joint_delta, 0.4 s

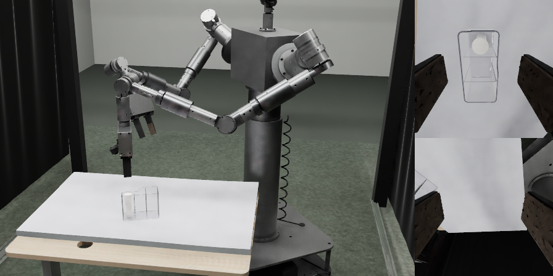R joints 144 -110 -70 -73 26 120 78, 512 -75 215, -19 42 -89, -78 -61 -12, 67. L joints 22 109 -88 -53 -17 109 -23, 660 177 183, 0 0 -100, -25 -97 0, 59. Torso joints 114. Base. Camera 1019 1714 866, -37 -86 -34, -92 39 0

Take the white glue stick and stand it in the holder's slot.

done
